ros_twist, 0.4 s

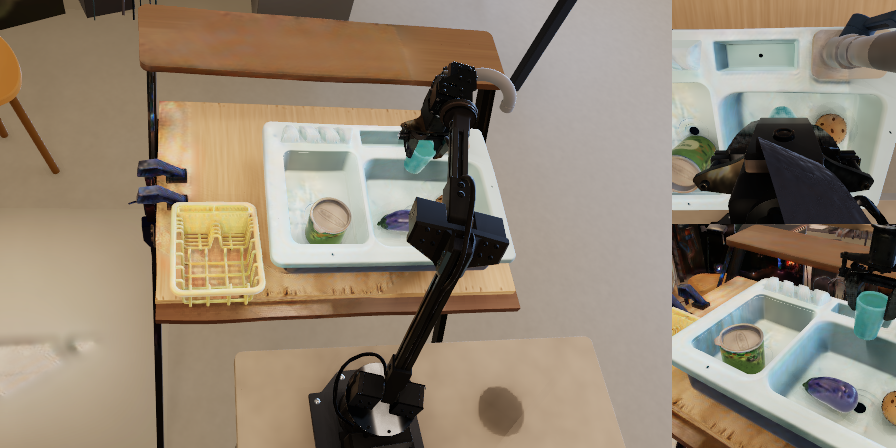R 361 -128 122, 1 0 -100, -6 -100 0, 40. Camera -186 263 881, 47 -25 -85, -17 -97 19

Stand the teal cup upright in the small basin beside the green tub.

twist: {linear: {x: 0.020, y: 0.254, z: -0.015}, angular: {x: 0.03, y: 0.00, z: 0.01}}
gripper: {position: 0.024}
